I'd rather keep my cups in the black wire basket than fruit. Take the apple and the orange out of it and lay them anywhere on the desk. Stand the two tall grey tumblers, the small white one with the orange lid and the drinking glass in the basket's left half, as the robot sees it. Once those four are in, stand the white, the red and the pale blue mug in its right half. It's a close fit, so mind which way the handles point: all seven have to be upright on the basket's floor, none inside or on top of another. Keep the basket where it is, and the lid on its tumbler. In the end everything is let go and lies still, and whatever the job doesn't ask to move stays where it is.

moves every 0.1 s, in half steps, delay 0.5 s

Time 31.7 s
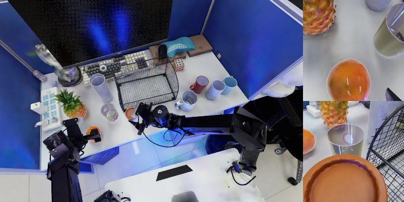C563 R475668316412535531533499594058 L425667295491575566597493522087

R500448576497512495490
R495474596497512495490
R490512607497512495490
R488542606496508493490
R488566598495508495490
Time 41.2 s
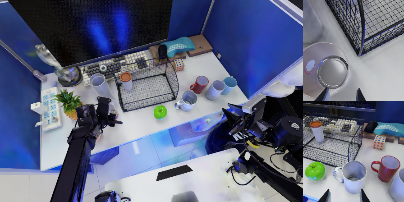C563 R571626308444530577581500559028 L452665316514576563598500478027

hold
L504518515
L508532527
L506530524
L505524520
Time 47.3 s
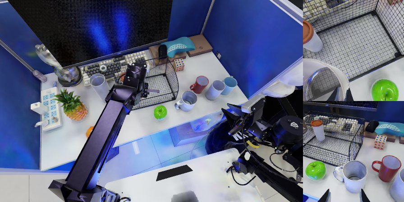C563 R571626308444531577581500559028 L490639340510577563599499486007

L506558545502496500494
L502542533
L498520518
L496506509
L495498503
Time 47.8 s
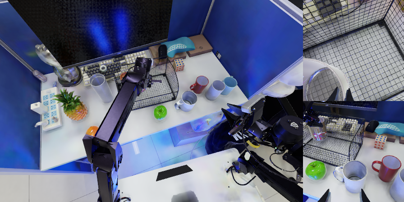C563 R571626308444531577581500559028 L493657360508579561599499488007

L495500503
L494502501
L494500501
L496502501
hold
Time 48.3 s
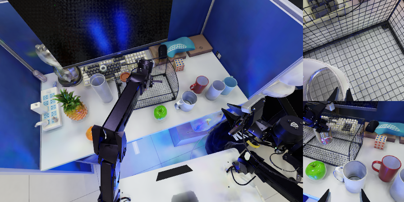C563 R571626308444531577581500559028 L495664365508579561599499488007

hold
hold
hold
L498516510
L498528518500498502494
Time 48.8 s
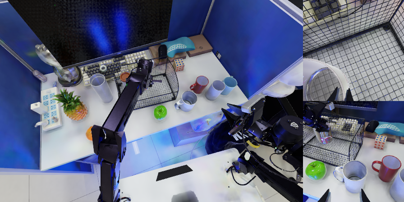C563 R571626308444531577581500559028 L494664366507578562599500489007

L497532520
L496524516
L497516512
L500512510
L500512508
L501514506
L501512506
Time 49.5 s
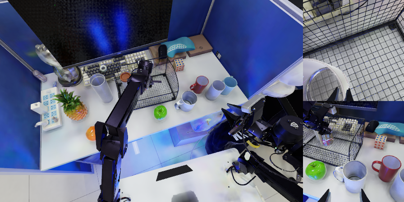C563 R571626308444531577581500559028 L493669368506579561599501490007

L501512506
L501510506
L501506504
hold
hold
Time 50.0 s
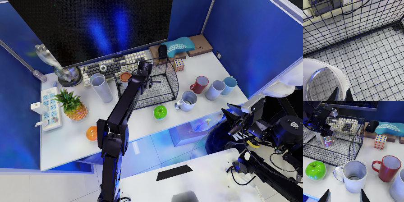C563 R571626308444531577581500559028 L493673370505579561600500491007

hold
hold
L500502498500500502514
L500502498500500502513
L500502498500500502510
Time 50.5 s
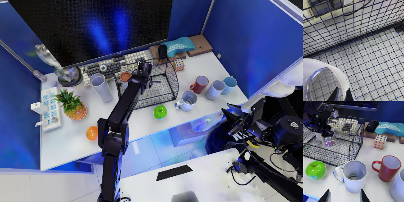C563 R571626308444531577581500559028 L493674371505578562600501491007

L499504498
L499502498
hold
L499484498
L499466496
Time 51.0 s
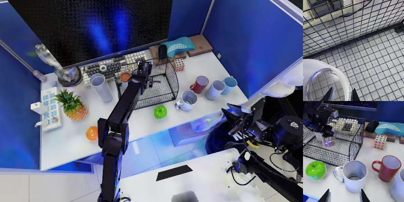C563 R571626308444531577581500559028 L493674372505578562600501490018

L498448489
L497444479
L498458483
L500474492
L503492497
L503496497
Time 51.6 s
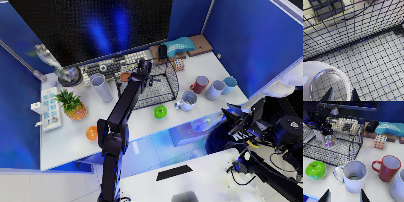C563 R571626308444531577581500559028 L492670371505578562600502490018

L503494497
L503494497
L503494497
L502494499
L500496500
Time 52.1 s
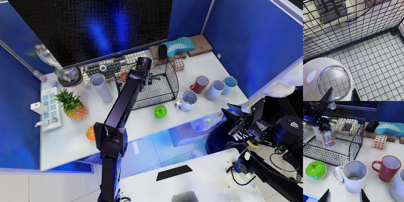C563 R571626308444531577581500559028 L492664370504579562600502491018

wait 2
R509516523495504495500 L490488475504498499500
R518532544488506491500 L478478447509498498500
R524550563481506485500 L469460426517496496500
R526560572477502484500 L464454419524496496500
R530562579475502484500 L461454414525494498500
R530558579477502484500 L460456412525494498500
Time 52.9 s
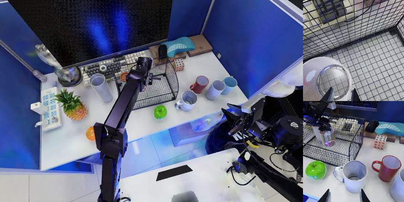C563 R571627309444532577581500559028 L492664368504579561599502490018

R530556579478504482500 L460456412523494497505
R532556580478504482500 L460456410521496497505
R531550576479504485500 L460458410521496497500
R529546567481506487500 L461460408521496499500
R523536551486504488500 L461462408521496499500
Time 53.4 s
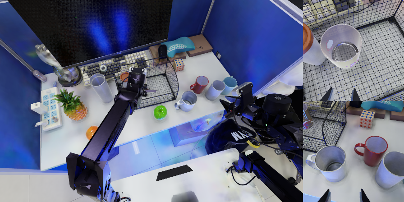C563 R579641326456553572585501552028 L485655347504570571600502493018

R519528540488504491500 L461462408520496501500
R511514521493502494500 L459462408520496501500
R507504506 L459466406518496500500
R503500497 L460470404516496502500
R503502497 L462472402514498501500
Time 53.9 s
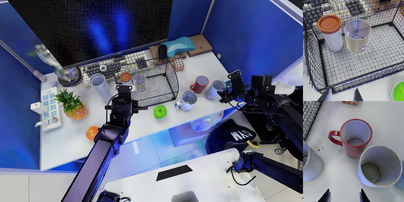C563 R585654343465571562588501548028 L475644323503557582600500497023

R501502494 L466476411512498501500
R501502496 L472480421510500500500
R501502496 L480490439506502501500
L487494454504502501500
L497502479
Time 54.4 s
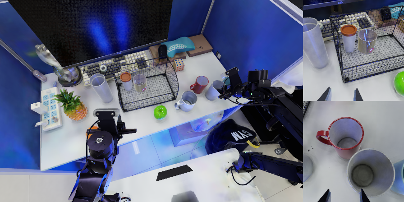C563 R587656348468574560588500547028 L465632300499539592600499501023

L503506495
L505508503
L503506505
L502504507
L505504505
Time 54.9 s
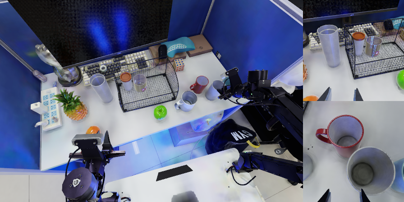C563 R587657347469574559588500547028 L458625283497529596600499504023

L503502505
hold
hold
hold
hold
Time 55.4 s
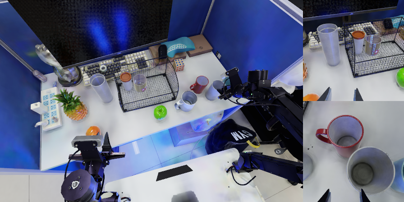C563 R587657347469574559588500547028 L458626282497530595600499503023

hold
R494516515
R489530528
R491528529
R490522524504500501500
R490520522
R489522520
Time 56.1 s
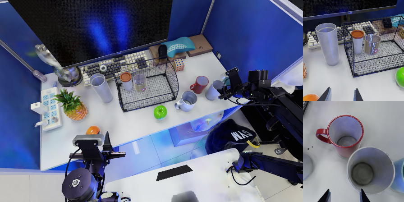C563 R587657347469574559588500547028 L459626283498530595600499503023

R492516517
R492512515
R493512513
R493512511
R495514511
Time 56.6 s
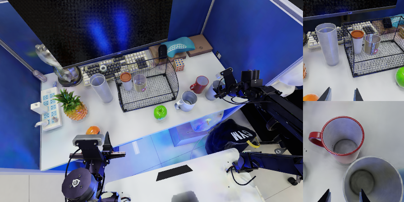C563 R585663352469574559588499548028 L459626283498530595600499503023

R495512511
R496508507
R497502503
hold
hold
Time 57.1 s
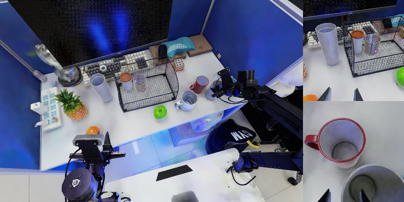C563 R584666355469574559588499548028 L459626283498530595600499503023

hold
hold
R500502500500500500473
R500500500500500500473
R500500500500500500486
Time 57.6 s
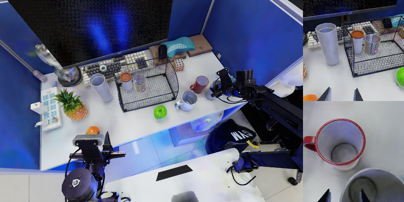C563 R584667356469574560588499548028 L459626283498530595600499503023

R500500500500500500494
R500500500500500500494
R500500500500500500494
R500490500
R500480500
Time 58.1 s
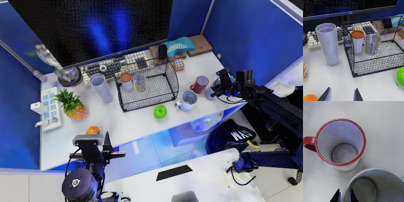C563 R584667356469574560588499548007 L459626283498530595600499503023

R500464500
R500450500
R500464500
R500484498
R500496498
R500494500
R500494502
R500494502
